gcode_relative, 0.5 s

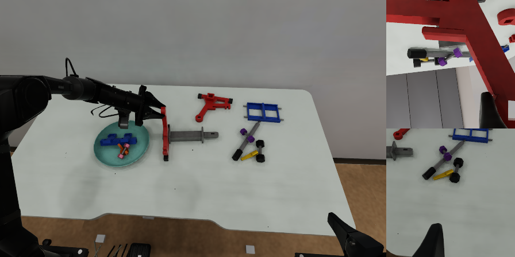R 95 -285 305, 78 9 -63, 12 -99 2, 99. L 447 124 133, 14 -83 -55, 99 8 13, 32. Camera 10 -9 658, 58 3 -82, 6 -100 0

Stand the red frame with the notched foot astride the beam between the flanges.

T1 G91 G1 X72.9 Y5.9 Z69.7 A2.3 B5.6 C-4.0 S52.1
T2 G91 G1 X-0.5 Y-0.2 Z0.1 A0.0 B-0.3 C-0.3 S0.0
